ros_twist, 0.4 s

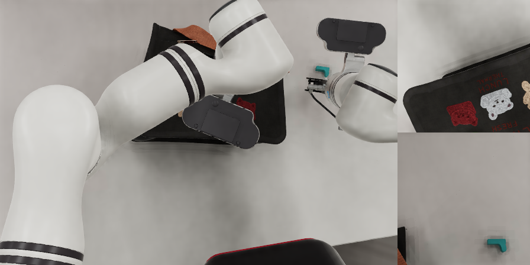R 407 -230 59, 37 -11 -92, -29 -96 0, 10. L 407 -40 190, 24 -3 -97, 53 84 11, 22. Camera 100 59 1038, 26 -4 -97, -17 -99 0

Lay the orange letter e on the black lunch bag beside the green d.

right_twist: {linear: {x: 0.022, y: -0.006, z: -0.011}, angular: {x: 0.00, y: 0.00, z: -0.01}}
right_gripper: {position: 0.035}
left_twist: {linear: {x: 0.009, y: 0.001, z: -0.020}, angular: {x: 0.00, y: 0.00, z: 0.02}}
left_gripper: {position: 0.000}
